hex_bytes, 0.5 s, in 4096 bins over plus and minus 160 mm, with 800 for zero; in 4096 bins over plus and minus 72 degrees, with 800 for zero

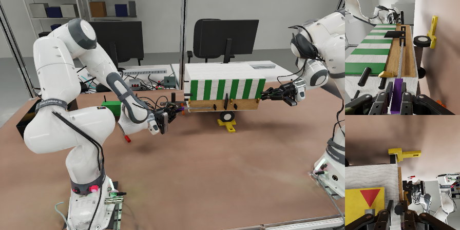R 544 540 1066, -95 31 -8, 8 -3 -100, 17. L 44 582 994, 85 -1 52, 2 100 -1, 16. Camera 723, 0 53 85, 100 -1 0

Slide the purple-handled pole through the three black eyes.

800800800800800800CE082B809849800800800FF1
